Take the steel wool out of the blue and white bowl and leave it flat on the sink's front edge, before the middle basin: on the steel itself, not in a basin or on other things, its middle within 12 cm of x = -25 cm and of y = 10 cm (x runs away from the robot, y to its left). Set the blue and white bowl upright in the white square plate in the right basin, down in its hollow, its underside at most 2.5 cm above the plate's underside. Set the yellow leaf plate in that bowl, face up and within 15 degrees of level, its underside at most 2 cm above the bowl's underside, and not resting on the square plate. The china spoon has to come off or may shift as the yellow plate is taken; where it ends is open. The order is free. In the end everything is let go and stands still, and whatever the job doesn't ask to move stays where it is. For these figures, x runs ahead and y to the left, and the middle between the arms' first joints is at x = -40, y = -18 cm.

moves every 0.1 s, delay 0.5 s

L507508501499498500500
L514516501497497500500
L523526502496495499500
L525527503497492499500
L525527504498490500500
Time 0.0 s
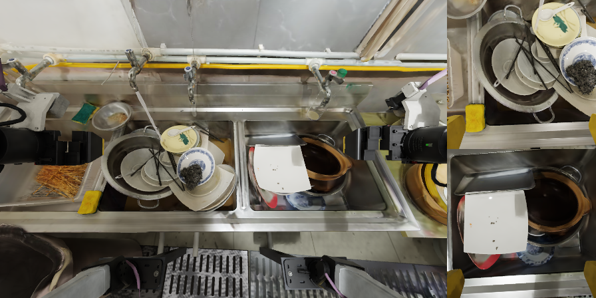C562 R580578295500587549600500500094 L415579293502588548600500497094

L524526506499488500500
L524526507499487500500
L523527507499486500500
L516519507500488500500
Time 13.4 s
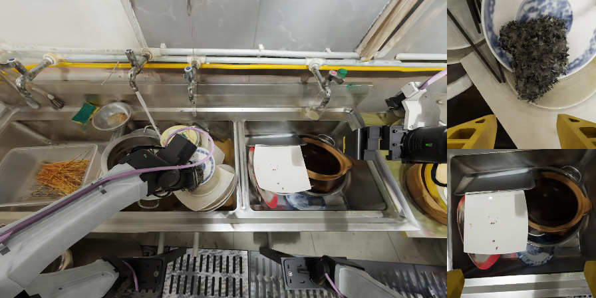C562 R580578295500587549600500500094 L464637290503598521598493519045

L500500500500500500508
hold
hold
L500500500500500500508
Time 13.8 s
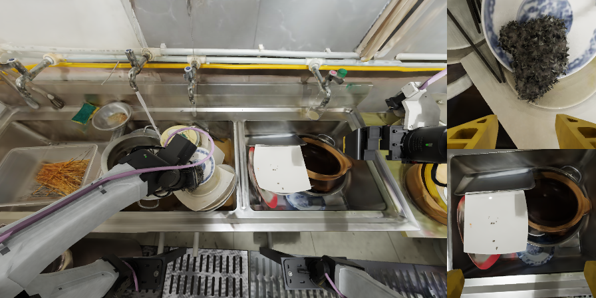C562 R580578295500587549600500500094 L464637290503598521598493519043

hold
hold
L500500500500500500508
hold
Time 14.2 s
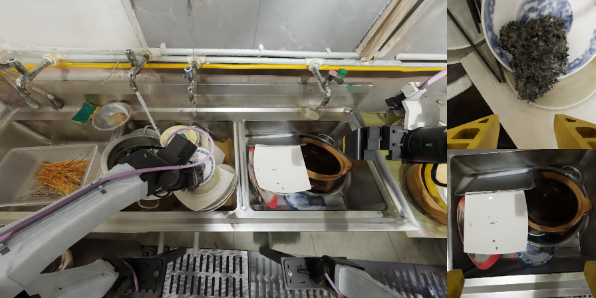C562 R580578295500587549600500500094 L464637290503598521598493519041

hold
L500500500500500500508
hold
hold
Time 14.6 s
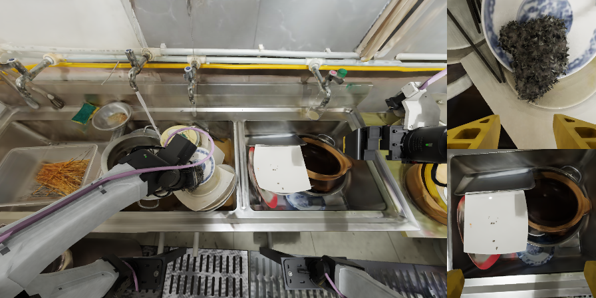C562 R580578295500587549600500500094 L464637290503598521598493519040

L500500500500500500508
hold
hold
L500500500500500500508
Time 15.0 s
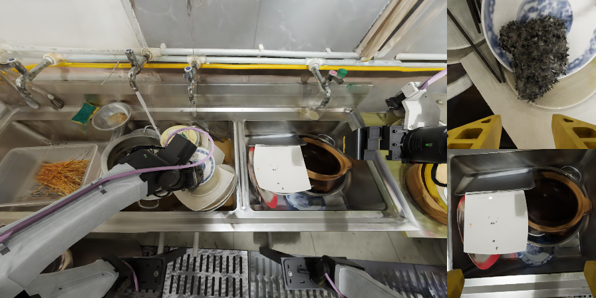C562 R580578295500587549600500500094 L464637290503598521598493519038

hold
hold
L500500500500500500508
hold
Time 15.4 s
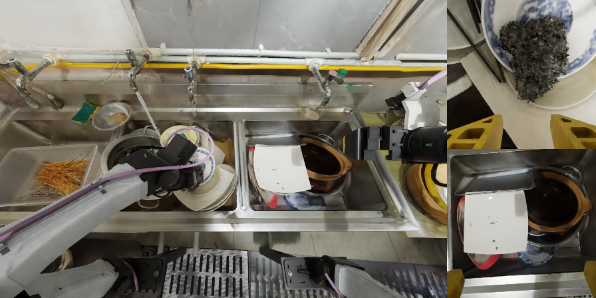C562 R580578295500587549600500500094 L464637290503598521598493519036

hold
L500500500500500500508
hold
hold
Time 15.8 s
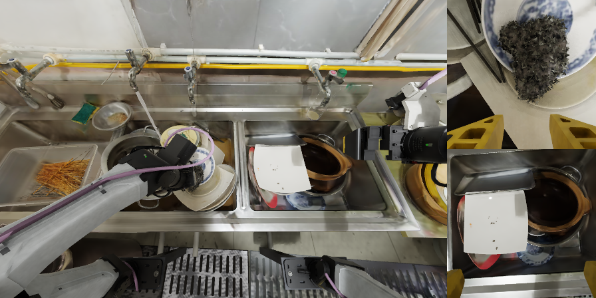C562 R580578295500587549600500500094 L464637290503598521598493519034

L500500500500500500508
hold
hold
L500500500500500500508
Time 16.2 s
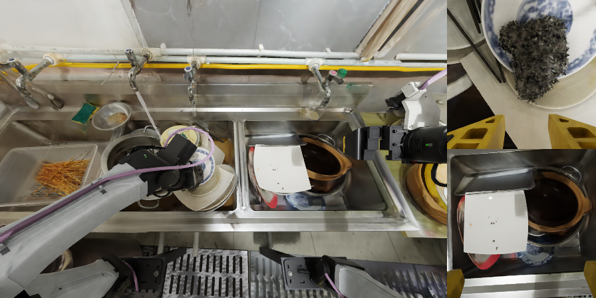C562 R580578295500587549600500500094 L464637290503598521598493519032

hold
hold
L500500500500500500508
hold
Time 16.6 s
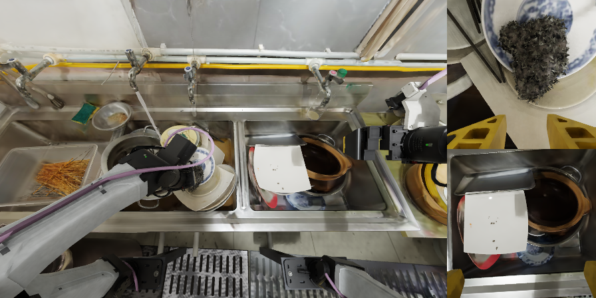C562 R580578295500587549600500500094 L464637290503598521598493519030

hold
L500500500500500500508
hold
hold
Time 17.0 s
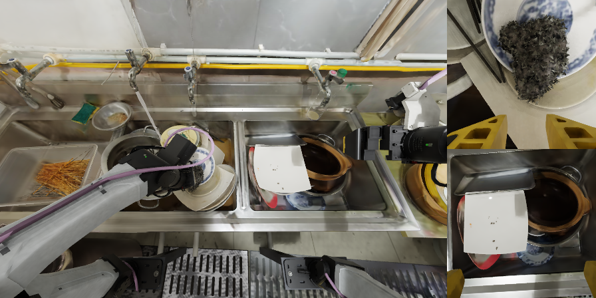C562 R580578295500587549600500500094 L464637290503598521598493519029

L500500500500500500508
hold
hold
L500500500500500500508
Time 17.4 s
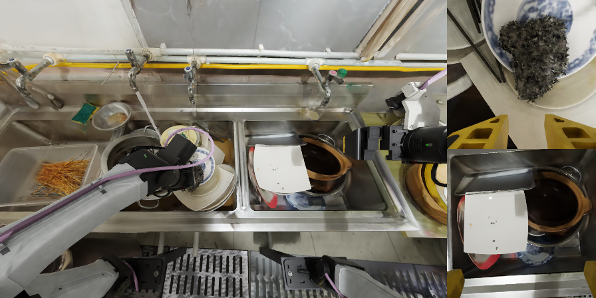C562 R580578295500587549600500500094 L464637290503598521598493519027

hold
hold
L500500500500500500508
hold
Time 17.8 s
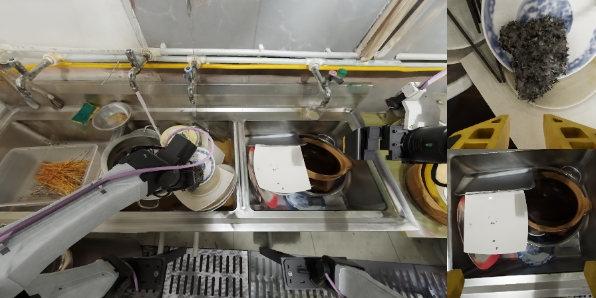C562 R580578295500587549600500500094 L464637290503598521598493519025

hold
L500500500500500500508
hold
hold
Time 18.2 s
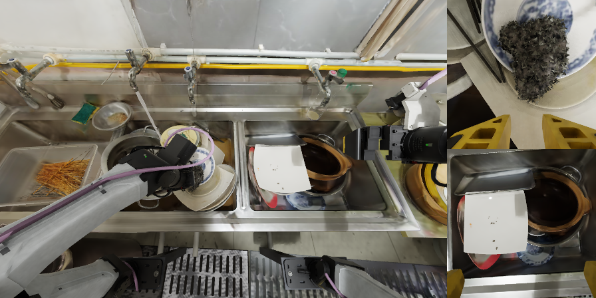C562 R580578295500587549600500500094 L464637290503598521598493519023

L500500500500500500508
hold
L502506505499500499540
L504511511498499499540
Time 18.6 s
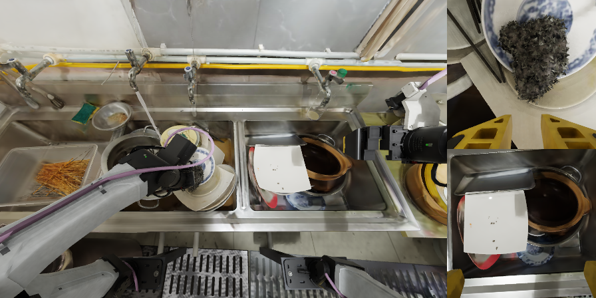C562 R580578295500587549600500500094 L464637290503598521598493519021

L506516515497499498540
L507517516497498497520
L507514515498499496511
L507511513499499496500
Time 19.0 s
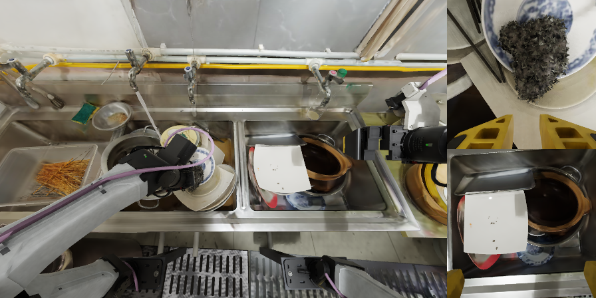C562 R580578295500587549600500500094 L464637290503598521598493519028

L506508511500500496500
L505508509500500497507
L505508509499500497507
L505509509499499497504
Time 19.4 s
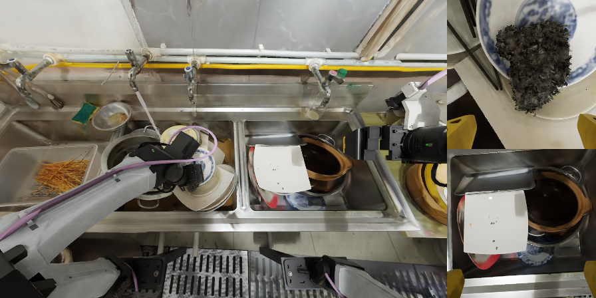C562 R580578295500587549600500500094 L465640293502598518598494520077

L505510510498499497500
L504509508
L503506506
L502504504
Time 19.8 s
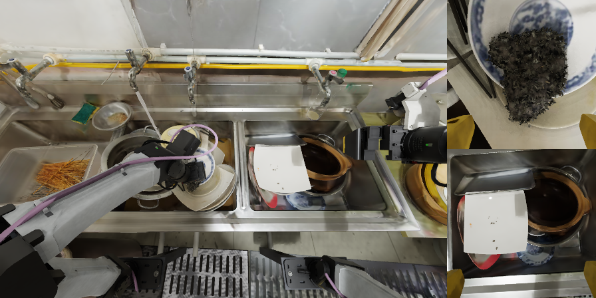C562 R580578295500587549600500500094 L466643296504598517597492521082

L501503502
L501503503
L501503503
L501503502
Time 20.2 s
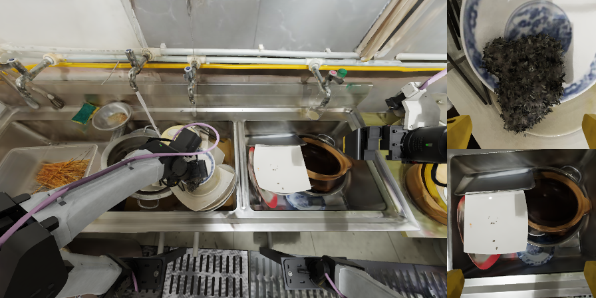C562 R580578295500587549600500500094 L467644298505599516597492522084

L501503501
hold
hold
hold
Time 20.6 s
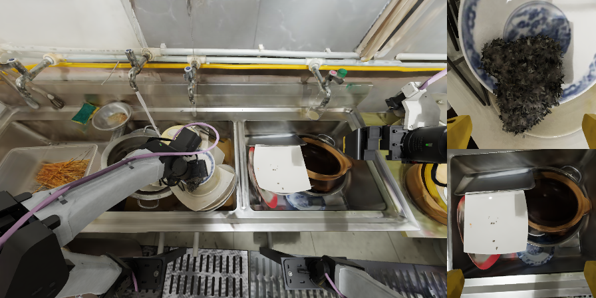C562 R580578295500587549600500500094 L467645298506599516597491522084

hold
hold
L500510501
L501519502500501500500
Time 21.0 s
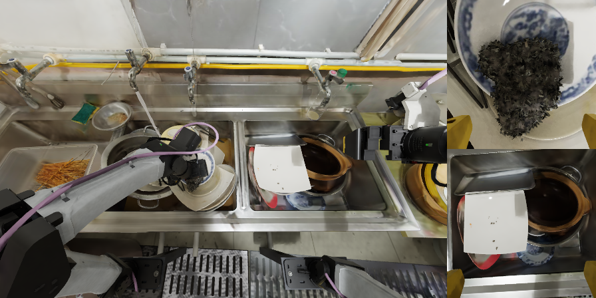C562 R580578295500587549600500500094 L467645299507599516597490522084

L502526503
L501527501
L501523502
L502518502501501499500
L501515502
L500513500
